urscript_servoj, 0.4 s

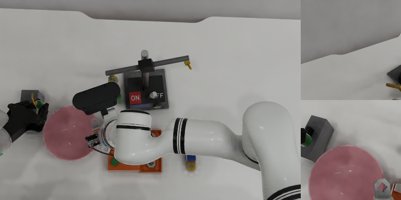R joints 81 115 -145 -68 -121 -59 244, 309 118 119, 18 29 -94, 45 -87 -19, 26. L joints -3 -56 141 114 19 -15 -85, 358 254 195, 69 -34 -64, -45 -90 0, 17. Camera 103 -10 1057, 31 1 -95, 3 -100 0
servoj([1.4193, 2.0082, -2.5368, -1.1943, -2.1053, -1.0350, 4.2614]) # right
rq_move(145) # right
servoj([-0.0604, -0.9796, 2.4635, 1.9949, 0.3276, -0.2613, -1.4788]) # left
rq_move(183) # left

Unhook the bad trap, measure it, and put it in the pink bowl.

servoj([1.3864, 1.9843, -2.6364, -1.2143, -2.1635, -0.7789, 4.0966]) # right
rq_move(255) # right
servoj([-0.0141, -0.9651, 2.4271, 1.9853, 0.3342, -0.2451, -1.4924]) # left
rq_move(255) # left
